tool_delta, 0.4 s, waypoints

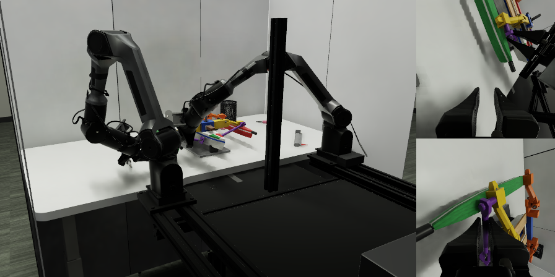R -100 373 1234, -37 67 64, -14 -73 67, 8. L -183 393 1103, 64 54 55, 68 -73 -7, 19. Camera 453, 0 29 96, 100 1 0

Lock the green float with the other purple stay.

R499497502499500499521 L500500500500500500501
